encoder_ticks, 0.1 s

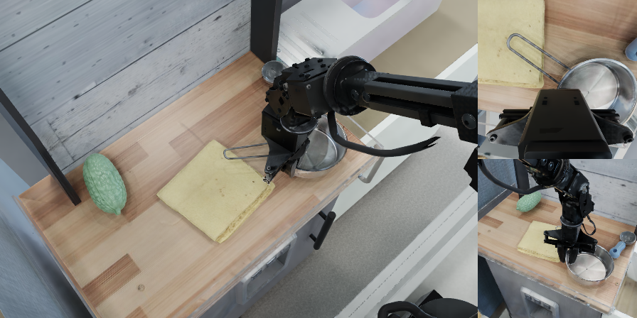R joints -11 8 35 4 46 -26, 255 -42 36, -4 1 -100, 21 -98 -1, 6. Camera 100 171 552, 35 -29 -89, -66 -75 -1
1928,2135,2452,2096,2570,1756,6

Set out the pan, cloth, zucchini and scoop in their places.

2046,2092,2410,2083,2633,1927,0
